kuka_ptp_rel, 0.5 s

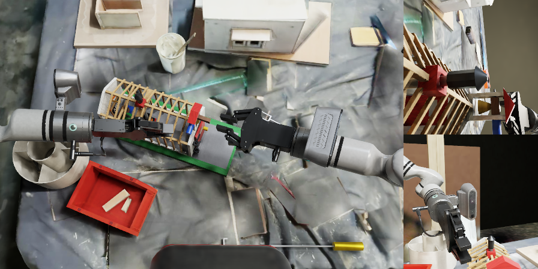R joints 13 91 -105 -90 -61 -51 -262, 362 -39 175, 34 91 -23, 94 -35 1, 19. L joints 131 66 -14 58 -15 74 -137, 345 78 183, 4 -97 -24, -8 -24 97, 21. Camera 108 2 853, 32 1 -95, 0 -100 -1

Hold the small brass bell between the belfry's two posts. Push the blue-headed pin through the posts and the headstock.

R: PTP_REL {A1 -3.03, A2 -3.32, A3 2.87, A4 -1.57, A5 2.92, A6 -3.42, A7 -0.52}
R: GRIP(19.3)
L: PTP_REL {A1 0.60, A2 -3.20, A3 -0.07, A4 -2.03, A5 -0.03, A6 5.06, A7 -1.31}
L: GRIP(21.6)
